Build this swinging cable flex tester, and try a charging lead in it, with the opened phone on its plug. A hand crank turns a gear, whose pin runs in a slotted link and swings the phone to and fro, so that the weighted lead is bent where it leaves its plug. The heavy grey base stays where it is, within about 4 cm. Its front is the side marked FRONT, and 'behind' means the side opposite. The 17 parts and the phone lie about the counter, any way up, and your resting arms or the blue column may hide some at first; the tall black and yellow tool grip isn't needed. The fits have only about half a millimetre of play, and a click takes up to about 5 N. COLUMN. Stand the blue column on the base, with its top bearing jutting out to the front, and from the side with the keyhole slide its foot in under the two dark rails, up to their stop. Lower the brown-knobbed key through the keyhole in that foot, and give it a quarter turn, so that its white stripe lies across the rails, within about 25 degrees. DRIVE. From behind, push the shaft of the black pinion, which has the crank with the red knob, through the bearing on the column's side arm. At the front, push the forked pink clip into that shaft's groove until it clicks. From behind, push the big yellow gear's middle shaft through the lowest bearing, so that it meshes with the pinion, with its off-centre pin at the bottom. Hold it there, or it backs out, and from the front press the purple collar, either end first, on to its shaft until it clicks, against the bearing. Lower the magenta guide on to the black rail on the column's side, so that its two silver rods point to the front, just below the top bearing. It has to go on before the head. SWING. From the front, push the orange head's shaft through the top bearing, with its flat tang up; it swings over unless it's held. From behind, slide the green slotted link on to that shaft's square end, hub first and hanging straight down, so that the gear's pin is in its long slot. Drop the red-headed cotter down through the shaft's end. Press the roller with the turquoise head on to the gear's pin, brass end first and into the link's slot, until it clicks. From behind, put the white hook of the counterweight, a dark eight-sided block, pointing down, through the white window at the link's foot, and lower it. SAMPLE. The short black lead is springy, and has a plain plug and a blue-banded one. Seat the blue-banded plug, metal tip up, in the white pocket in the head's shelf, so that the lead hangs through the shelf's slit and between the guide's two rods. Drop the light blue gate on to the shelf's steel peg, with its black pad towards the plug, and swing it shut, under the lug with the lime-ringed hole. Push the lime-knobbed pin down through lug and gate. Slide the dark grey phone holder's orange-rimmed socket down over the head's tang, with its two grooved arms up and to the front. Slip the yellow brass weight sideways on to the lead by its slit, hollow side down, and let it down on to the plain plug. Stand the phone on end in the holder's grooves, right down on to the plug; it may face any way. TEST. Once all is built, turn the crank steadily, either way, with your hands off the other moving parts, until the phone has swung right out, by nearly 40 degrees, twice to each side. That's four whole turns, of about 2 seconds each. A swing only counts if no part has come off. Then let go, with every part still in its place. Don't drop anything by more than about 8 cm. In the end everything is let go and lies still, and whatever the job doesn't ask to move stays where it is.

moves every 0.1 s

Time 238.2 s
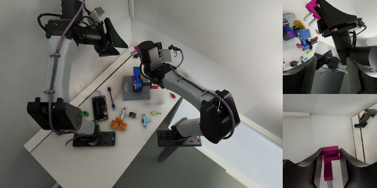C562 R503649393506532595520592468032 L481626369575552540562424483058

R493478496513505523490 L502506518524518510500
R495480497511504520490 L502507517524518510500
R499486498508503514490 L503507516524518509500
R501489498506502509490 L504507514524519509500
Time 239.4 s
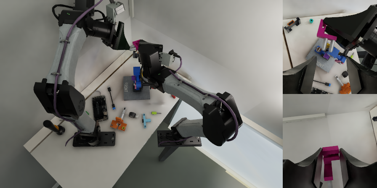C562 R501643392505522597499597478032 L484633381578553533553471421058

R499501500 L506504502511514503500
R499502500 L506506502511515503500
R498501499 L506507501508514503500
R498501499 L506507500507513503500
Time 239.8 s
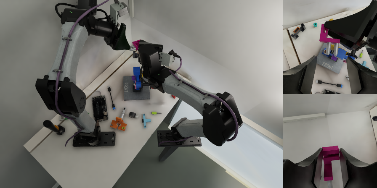C562 R501644392505523597499597477032 L485634384579553530545483412058

L505505497504510502500
L504505494501507501500
L502503493499505500500
L502503494498504499500
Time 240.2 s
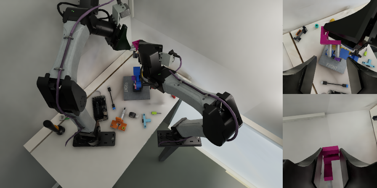C562 R501644392504523597499597477032 L485634384579554529541488410058

L502503494497504499500
L502503494497503499500
L502502495497503499500
L501502495498502499500
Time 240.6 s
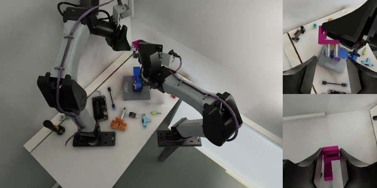C562 R501644392504523597499597477032 L486635383580554526539486409058

L501501497
hold
hold
hold
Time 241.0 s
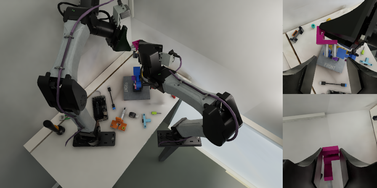C562 R501644392504523597499597477032 L486635382581554525538486409058

hold
L500502501
L501504502499499500500
L504507504
L506511505498499500500
L509514506
L510514508
L508511508
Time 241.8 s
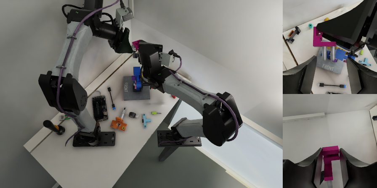C562 R501644392504523597500597477032 L488638382581554522536483408058

L507509509
L506509509
L506509509
L504507509501497501500
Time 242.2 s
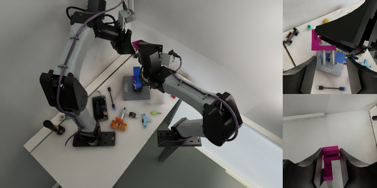C562 R501644392504523597500597477032 L491640382582553522536482408058

L504506509501497501500
L504507509501497501500
L503508508501497501500
L502508508501496502500
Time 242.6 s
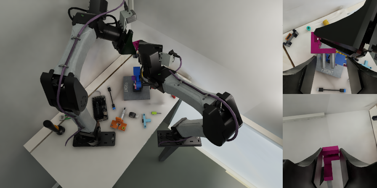C562 R501644392504523597500597477032 L492641383582553521535482408058

L500506508501496502500
L500504508502496502500
L499504508502496502500
L499504508501497502500
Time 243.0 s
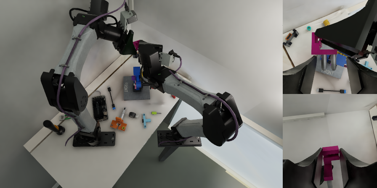C562 R501644392504523597500597477032 L492642383582553522536482409058

L498503506501497502460
L499501504501498501460
L499501503501499501472
L500500502501499500487
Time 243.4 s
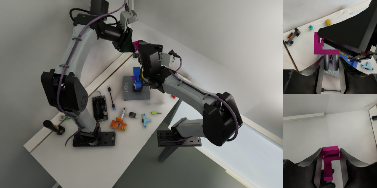C562 R501644392505523597500597477032 L492642384581554524538483409027

L500500502501499500488
L500500502501499500488
R500498501 L499499502
R500497501 L499499502
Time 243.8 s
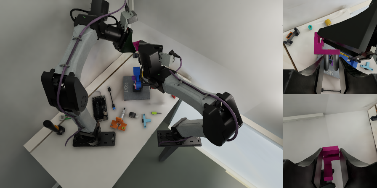C562 R501644392505524597500597476032 L492642384581554524538482409027

R500497501 L499498502
R499497500 L499498502
R499497500 L499498502
R499497500 L499498502
R500497501 L499498502
R500497501 L499498502
R500497501 L499498501
R499497500 L499498501
R499498500 L499498501
R500498500
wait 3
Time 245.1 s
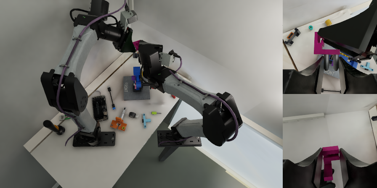C562 R501644392505523597500597477032 L492642384581554524539483409027

R500499500501500500514
R500499500501500500512
R500500500500500500510
R500505500 L501501494497502500490
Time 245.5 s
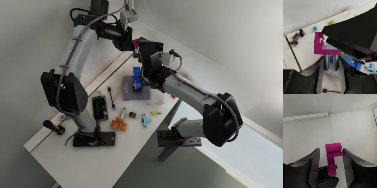C562 R501642392504520598497598480043 L492642387580554527540487409027

R500509500497500497500 L501502493496502499490
R500509500497500497500 L501502493496502499490
R500509500497500497500 L501502493496502499490
R500509500497500497500 L502502492496502499490
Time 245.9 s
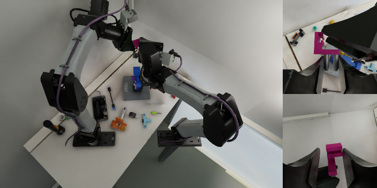C562 R501642392504520598497598480043 L491642386580554527540487409027

R501508497497500497500 L502501493496502499490
R501507494497500498500 L502500495497501499490
R503504485498500498500 L502500496497501499490
R505500477 L502499497
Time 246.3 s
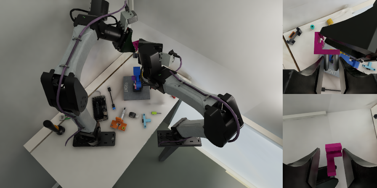C562 R500642390503522598499598478043 L492642384580555525539484409027

R509496465
R513494459 L501498502
R514500471498504499500 L500499504
R514505479497505498500 L500499504
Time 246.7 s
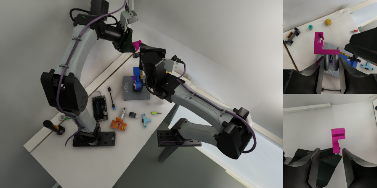C562 R501637379499520598498598480043 L492642384581554524538483409027

R512511484496505497500 L500500503
R510511488496504497500 L498500502503501500490
R510507492498504498500 L496499501506503501490
R510507497498504498500 L491504498510507502490
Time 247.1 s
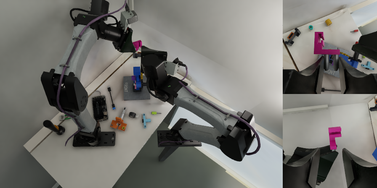C562 R503638376501522598499598478043 L492642384581554524537485408027

R507507499499504498500 L487509494514511503490
R507507499499503498500 L482522489513514503490
R506506499499503499500 L480533484511515504490
R505505499 L484526484510513503490
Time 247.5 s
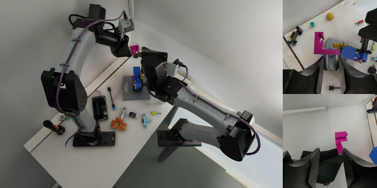C562 R504639376503523597500597477043 L487650383581555519527493404027

R504502499 L488525481508514502490
R502501499 L492523480507513501490
L493524479505512500490
L493521481504510500490
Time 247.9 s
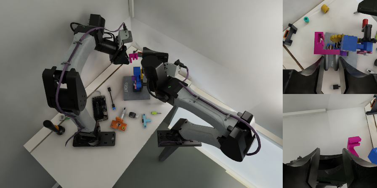C562 R505640376504523597500597477043 L485659380582556512516498401027

L496515483504509500490
L499512483504508499490
L500511483502507499490
L501510483501506499490
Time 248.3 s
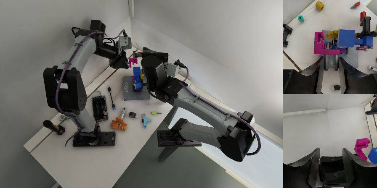C562 R505640376504523597500597477043 L485664378582556508510500400027

L501506485502505499490
L501507485501505499490
L501505487501504499490
L501503487501503499490
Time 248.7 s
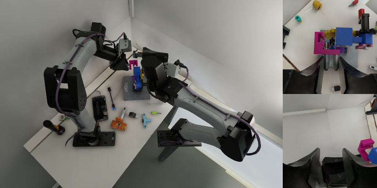C562 R505640376504523597500597477043 L485666376583556506507501400027

L502504486
L502503487
L502500489
L503497491502502499490
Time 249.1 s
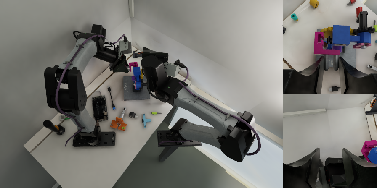C562 R505640376504523597500597477043 L485668375583556505507498400027

L503497491502502499490
L503497493
L502498496
hold
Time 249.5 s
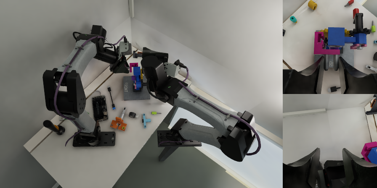C562 R505640376504523597500597477043 L485666373583555504505500400027

hold
hold
hold
hold
L502501497
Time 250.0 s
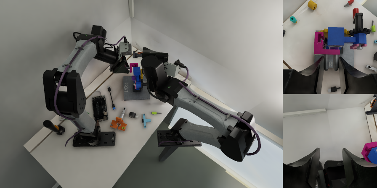C562 R505640376504523597500597477043 L485667373583555504505500400027

L503502495
L503501495
L503501497499499500490
L502502498
